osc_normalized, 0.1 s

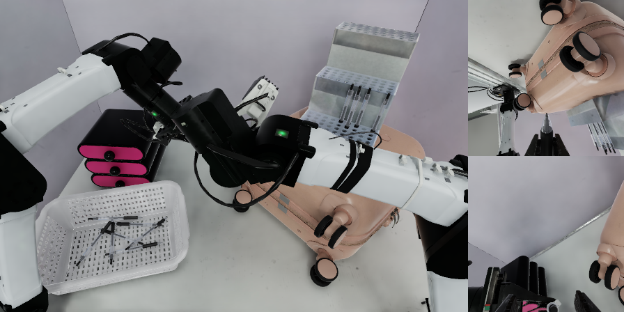R 278 29 383, 97 7 -23, -9 -78 -62, 45. L 318 86 301, -1 -68 -73, 94 -27 23, 8. Camera -176 8 685, 76 1 -65, 3 -100 2

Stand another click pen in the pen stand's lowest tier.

[-0.003, 0.002, -0.002, 0.000, 0.000, 0.000, 0.01, 0.000, 0.001, -0.005, 0.000, 0.000, 0.000, 1.00]
